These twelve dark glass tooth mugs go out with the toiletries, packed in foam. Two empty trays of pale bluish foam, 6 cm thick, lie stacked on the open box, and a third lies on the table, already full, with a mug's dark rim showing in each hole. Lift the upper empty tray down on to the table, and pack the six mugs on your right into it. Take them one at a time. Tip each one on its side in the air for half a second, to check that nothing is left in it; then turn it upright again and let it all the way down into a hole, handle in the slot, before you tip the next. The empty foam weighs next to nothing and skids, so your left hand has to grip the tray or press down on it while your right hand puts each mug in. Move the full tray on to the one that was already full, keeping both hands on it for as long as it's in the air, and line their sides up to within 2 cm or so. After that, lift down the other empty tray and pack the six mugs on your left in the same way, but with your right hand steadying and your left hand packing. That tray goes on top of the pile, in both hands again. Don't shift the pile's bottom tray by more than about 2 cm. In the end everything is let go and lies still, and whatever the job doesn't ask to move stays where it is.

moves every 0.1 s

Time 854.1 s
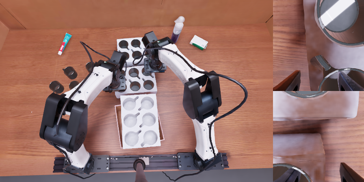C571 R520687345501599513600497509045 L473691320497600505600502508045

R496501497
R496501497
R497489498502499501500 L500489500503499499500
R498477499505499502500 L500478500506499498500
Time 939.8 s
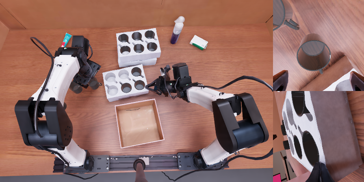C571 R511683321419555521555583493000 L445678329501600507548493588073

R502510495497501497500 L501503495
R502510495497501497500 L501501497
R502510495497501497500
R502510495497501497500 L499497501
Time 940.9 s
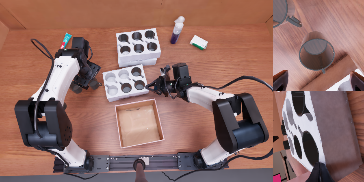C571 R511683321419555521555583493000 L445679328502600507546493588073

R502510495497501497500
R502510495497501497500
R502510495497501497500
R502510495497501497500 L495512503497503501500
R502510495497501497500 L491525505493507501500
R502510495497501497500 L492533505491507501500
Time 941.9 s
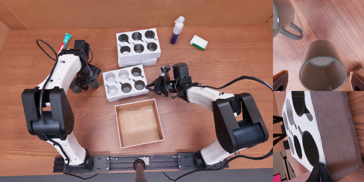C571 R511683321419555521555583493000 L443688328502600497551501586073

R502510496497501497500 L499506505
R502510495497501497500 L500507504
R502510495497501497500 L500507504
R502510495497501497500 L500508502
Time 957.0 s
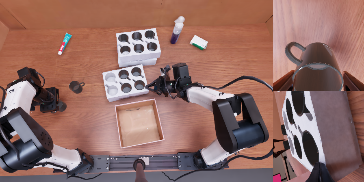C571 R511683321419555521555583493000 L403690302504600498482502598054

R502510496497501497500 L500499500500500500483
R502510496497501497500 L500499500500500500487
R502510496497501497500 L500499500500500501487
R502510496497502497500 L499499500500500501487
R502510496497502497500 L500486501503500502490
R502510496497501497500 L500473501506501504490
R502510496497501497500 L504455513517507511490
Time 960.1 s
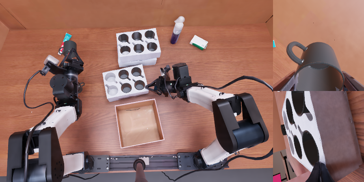C571 R511683321419555521555583493000 L429645348489508599569428513051

R502510496497502497500
R502510496497502497500
R502510496497502497500
R502510496497502497500
R502510496497501497500
R502510496497501497500
R502510496497501497500
R502510496497502497500 L500498500
R502510496497502497500 L500498500
R502510496497501497500 L508502494494502502490
R502510496497501497500 L515505488487504503490
R502510496497501497500 L527505480480508507490
R502510496497502497500 L534503475477511510490
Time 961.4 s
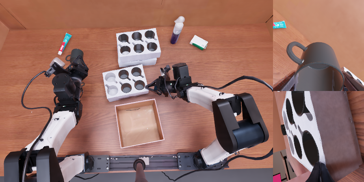C571 R511683321419555521555583493000 L436654341495533594571435527051

R502510496497502497500 L538500476476514513490
R502510496497501497500 L537491481478516514490
R502510496497501497500 L536487485480518514490
R502510496497502497500 L535489485480519514490
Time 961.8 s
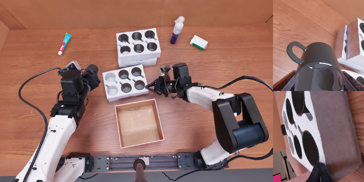C571 R511683321419555521555583493000 L450661327506567574584457532051

R502510496497501497500 L535492486480521514490
R502510496497502497500 L535495486480522514490
R502510496497501497500 L535500488480523514490
R502510496497501497500 L534506487478524514490
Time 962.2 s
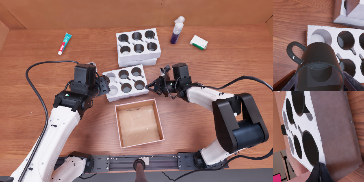C571 R511683321419555521555583493000 L462663316510587548596478519051

R502510496497501497500 L527512493481519512490
R502510496497502497500 L520517499484515510490
R502510496497502497500 L511518504488509507490
R502510496497502497500 L504517507492504505490
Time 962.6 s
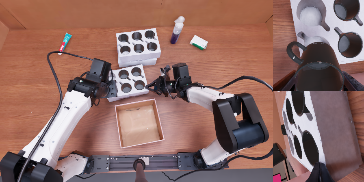C571 R511683321419555521555583493000 L468670311508596527599490507051

R502510496497501497500 L501508509497502503490
R502510496497502497500 L501501509
R502510496497502497500 L501498510
R502510496497501497500 L501497510
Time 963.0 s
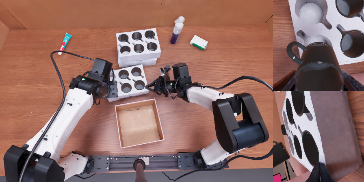C571 R511683321419555521555583493000 L468672311507597525599491506051

R502510496497501497500 L501497510
R502510496497502497500 L501498509
R502510496497502497500 L500499507
R502510496497502497500 L499499504
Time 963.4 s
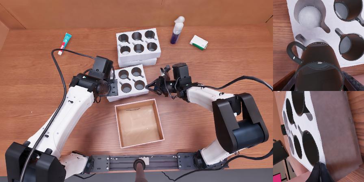C571 R511683321419555521555583493000 L468672312507597525599492506051

R502510496497501497500 L499499503
R502510496497501497500
R502510496497502497500
R502510496497502497500
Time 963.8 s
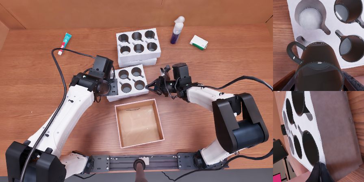C571 R511683321419555521555583493000 L468672313506596526600492506051

R502510496497502497500
R502510496497501497500 L501504500499501500490
R502510496497501497500 L501508500497502501490
R502510496497501497500 L501510500497502501490
R502510496497502497500 L501509499497501501490
R502510496497501497500 L500507498
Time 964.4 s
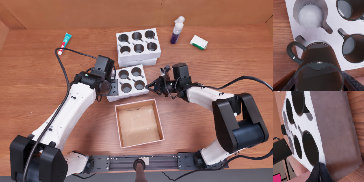C571 R511683321419555521555583493000 L468674313505597522600494505051

R502510496497501497500 L499507498498500501490
R502510496497502497500 L499508497497500501490
R502510496497502497500 L499510496496500501490
R502510496497502497500 L499510497496500501490
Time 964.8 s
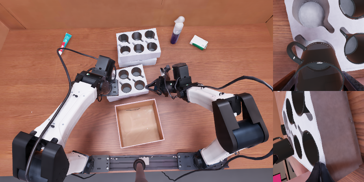C571 R511683321419555521555583493000 L468676313504598520600495505051

R502510496497501497500 L499510497497500501490
R502510496497501497500 L499511496496500501490
R502510496497502497500 L499512495495499501490
R502510496497502497500 L499513497491500502490
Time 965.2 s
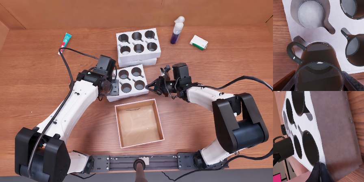C571 R511683321419555521555583493000 L468678313503598518600496505051

R502510496497502497500 L499513498488500503490
R502510496497502497500 L500514501486500504490
R502510496497502497500 L501514503485500504490
R502510496497501497500 L501517503488500503490
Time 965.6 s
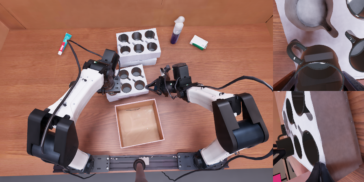C571 R511683321419555521555583493000 L468680314499600506600501505051

R502510496497501497500 L501519503492500502490
R502510496497502497500 L500514500495500501490
R502510496497502497500 L499507499
R502510496497502497500
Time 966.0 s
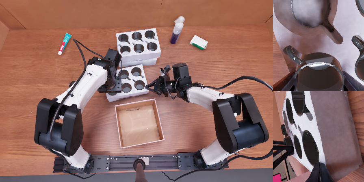C571 R511683321419555521555583493000 L468685315497600498600503504051

R502510496497502497500
R502510496497502497500 L499501498
R502510496497502497500 L499501498
R502510496497502497500 L499501498
R502510496497502497500
R502510496497502497500
R502510496497502497500
R502510496497502497500
R502510496497501497500
R502510496497502497500
R502510496497501497500 L501501499499499499514
R502510496497502497500 L501501499499499499512
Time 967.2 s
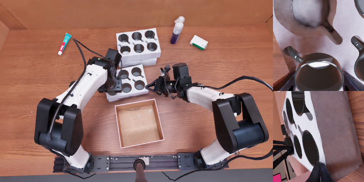C571 R511683321419555521555583493000 L469685315497600498600503504058

R502510496497502497500 L501501499500500499508
R502510496497501497500
R502510496497502497500
R502510496497502497500
R502510496497502497500 L500492499502499499500
R502510496497502497500 L499483499505499498500
R502510496497502497500 L485476502508489497500
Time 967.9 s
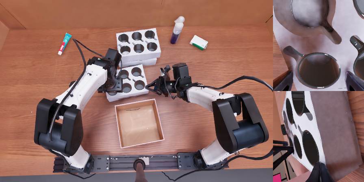C571 R511683321419555521555583493000 L469684315498600499600502504062

R502510496497502497500 L471469504510479496500
R502510496497502497500 L455475506508466497500
R502510496497502497500 L447485506506459497500
R502510496497502497500 L445494504503456497500
